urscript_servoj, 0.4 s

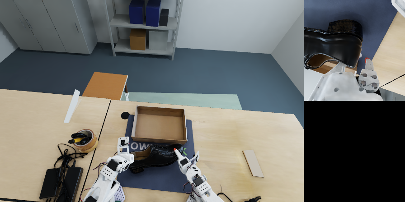R joints -36 -75 88 9 3, 177 -88 60, 78 46 -42, -33 -27 -90, 39. L joints 24 -59 42 76 128, 139 133 82, 47 -22 -86, -8 96 -28, 35. Camera -76 33 766, 63 2 -78, 7 -100 3
servoj([-0.6316, -1.3051, 1.5295, 0.1522, 0.0497]) # right
rq_move(168) # right
servoj([0.4117, -1.0358, 0.7279, 1.3236, 2.2420]) # left
rq_move(177) # left

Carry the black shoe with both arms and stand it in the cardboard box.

servoj([-0.6315, -1.3065, 1.5177, 0.1573, 0.0491]) # right
rq_move(255) # right
servoj([0.4038, -1.0401, 0.7442, 1.3204, 2.2399]) # left
rq_move(255) # left
